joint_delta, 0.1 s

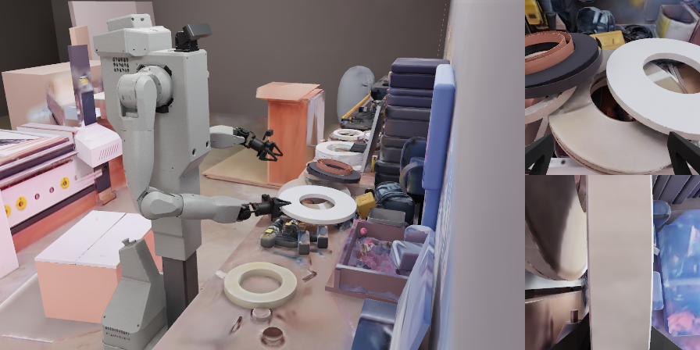R joints -2 -9 55 78 74 -17 -21, 461 195 70, 83 55 2, 2 -6 100, 23. L joints -43 4 33 -128 15 23 25, 333 434 215, 91 -1 -40, -1 -100 0, 89. Camera 991 -1667 922, -31 89 -34, 94 33 0

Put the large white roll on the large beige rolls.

R501500499498501501505529 L500500500500500500500499
